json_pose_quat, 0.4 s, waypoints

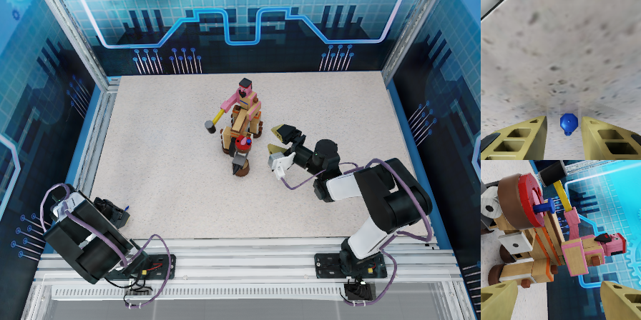R 348 -90 157, 64 76 -7, 22 -10 97, 64. L 163 394 15, 32 -20 -93, 51 86 0, 26. Camera -165 -2 933, 49 1 -87, -1 -100 -2
{"right": {"position": [0.348, -0.090, 0.157], "rotation": [0.156, 0.332, 0.651, 0.665], "gripper": 0.064}, "left": {"position": [0.163, 0.394, 0.015], "rotation": [0.184, 0.262, 0.946, -0.054], "gripper": 0.026}}

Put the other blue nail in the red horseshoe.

{"right": {"rotation": [0.155, 0.332, 0.651, 0.665]}, "left": {"position": [0.163, 0.394, 0.014], "rotation": [0.184, 0.262, 0.946, -0.055], "gripper": 0.016}}
